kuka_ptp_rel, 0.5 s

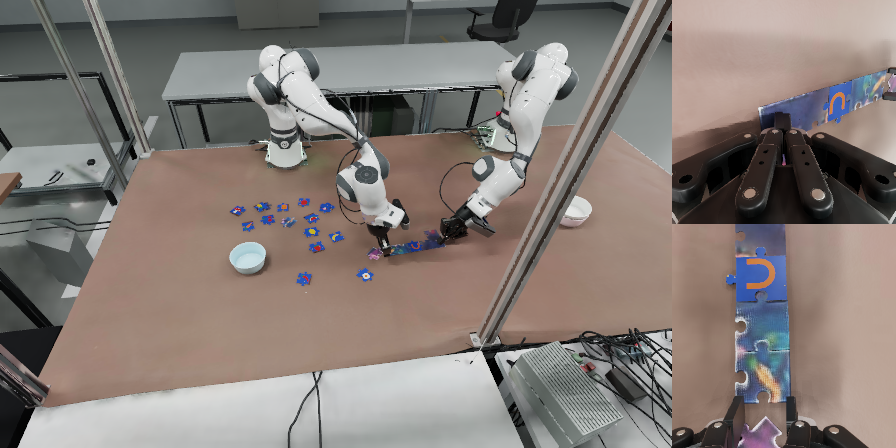R joints -2 49 29 -98 -13 146 -67, 608 -202 13, -2 25 -97, 100 8 0, 34. L joints -20 56 -22 -87 -29 157 -6, 588 8 16, 1 -57 -82, 1 -82 57, 0. Camera 1492 -486 987, -73 9 -68, 12 99 0

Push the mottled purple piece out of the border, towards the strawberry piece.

R: PTP_REL {A1 -3.10, A2 -1.93, A3 0.71, A4 -3.33, A5 0.35, A6 0.79, A7 -1.90}
R: GRIP(34.0)
L: GRIP(0.0)
